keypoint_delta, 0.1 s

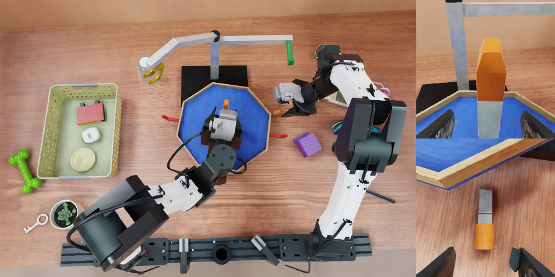R 226 856 384, -55 83 -5, -12 -2 99, 48. L 36 734 316, 15 15 98, 99 0 -16, 51. Camera 895, -1 95 32, 100 1 0

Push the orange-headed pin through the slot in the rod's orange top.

R492511498500499493500500502 L500500500504500499496500501
